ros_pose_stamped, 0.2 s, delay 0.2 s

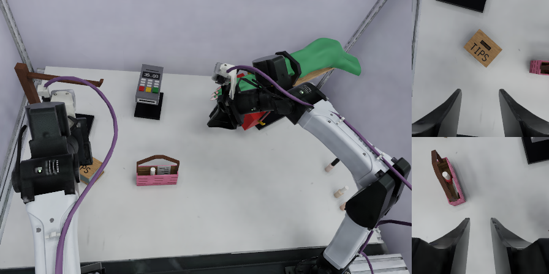R 369 14 253, 25 79 -56, 94 -33 -4, 26. L 272 353 243, 75 10 -65, 14 -99 1, 46. Camera -118 200 859, 56 -21 -80, -11 -98 18
right_pose: {position: {x: 0.3695, y: 0.0144, z: 0.2534}, orientation: {x: -0.726, y: -0.504, z: -0.371, w: 0.284}}
right_gripper: {position: 0.0257}
left_pose: {position: {x: 0.2716, y: 0.3531, z: 0.2425}, orientation: {x: -0.905, y: -0.067, z: -0.418, w: 0.026}}
left_gripper: {position: 0.0461}

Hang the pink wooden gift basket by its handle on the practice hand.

right_pose: {position: {x: 0.3380, y: 0.0765, z: 0.2025}, orientation: {x: -0.644, y: -0.586, z: -0.353, w: 0.341}}
right_gripper: {position: 0.0261}
left_pose: {position: {x: 0.2715, y: 0.3531, z: 0.2423}, orientation: {x: -0.906, y: -0.067, z: -0.417, w: 0.026}}
left_gripper: {position: 0.0459}
